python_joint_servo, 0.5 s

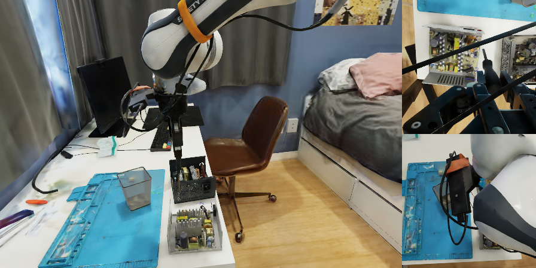R joints 33 15 -6 -108 1 121 132, 543 280 239, -2 -1 -100, 97 -26 -2, 21. Camera -1 456 535, 83 -38 -40, -43 -90 -2
arm.servo_j([0.577, 0.254, -0.107, -1.878, 0.018, 2.114, 2.303])
arm.gripper.move(0.021)

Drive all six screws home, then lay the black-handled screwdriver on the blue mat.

arm.servo_j([0.496, 0.253, -0.029, -1.864, -0.013, 2.129, 1.422])
arm.gripper.move(0.000)
